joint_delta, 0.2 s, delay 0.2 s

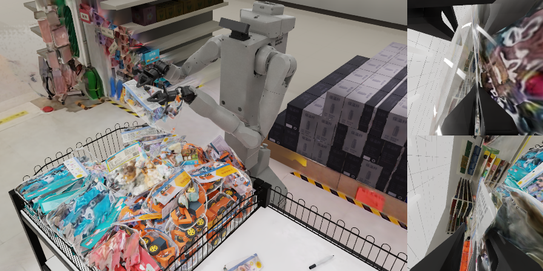R joints -1 -49 -5 134 -124 6 -47, 557 -290 643, 97 17 -18, -11 -36 -93, 35. L joints 20 -1 -47 -112 -73 36 28, 558 -207 604, 90 -43 3, -13 -33 -94, 2. Camera 1569 1067 1482, -62 -55 -56, -67 75 0

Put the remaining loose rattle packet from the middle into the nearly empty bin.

R505500495503499501499501 L499503501495500500498498
